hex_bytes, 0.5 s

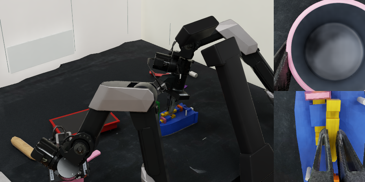R 117 766 1234, -22 96 -17, -56 1 83, 11. L -197 792 923, -15 71 69, 97 -2 23, 84. Camera 843, 0 49 87, 100 0 0

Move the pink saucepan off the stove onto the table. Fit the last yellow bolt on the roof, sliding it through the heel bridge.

7FC87D82E8137EE7EAFFF8008008007FA80380D48A
